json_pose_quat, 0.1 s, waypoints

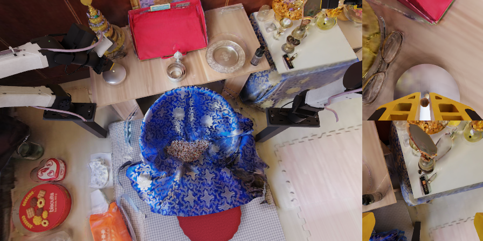R 278 -510 305, 46 0 -89, 0 -100 0, 94. L 184 293 94, 41 -37 -83, -67 -74 -1, 7. Camera -298 -14 816, 32 1 -95, 3 -100 0
{"right": {"position": [0.278, -0.510, 0.305], "rotation": [0.001, 0.972, -0.002, 0.235], "gripper": 0.094}, "left": {"position": [0.184, 0.293, 0.094], "rotation": [0.100, 0.893, -0.345, 0.270], "gripper": 0.007}}

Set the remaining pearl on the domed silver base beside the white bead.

{"right": {"rotation": [0.001, 0.972, -0.002, 0.236]}, "left": {"position": [0.176, 0.300, 0.077], "rotation": [0.099, 0.897, -0.354, 0.247], "gripper": 0.002}}
